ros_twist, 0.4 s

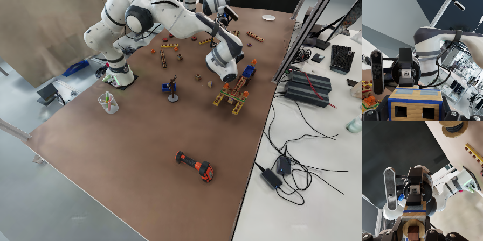R 573 -135 279, -45 89 6, -52 -21 -83, 31. L 548 -104 289, 32 -95 3, -79 -25 56, 64. Camera 821 -1087 765, -29 48 -83, 87 49 -2

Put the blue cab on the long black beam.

right_twist: {linear: {x: 0.015, y: -0.043, z: 0.003}, angular: {x: 0.00, y: 0.00, z: 0.00}}
right_gripper: {position: 0.000}
left_twist: {linear: {x: -0.015, y: 0.044, z: 0.000}, angular: {x: 0.00, y: 0.02, z: 0.00}}
left_gripper: {position: 0.024}
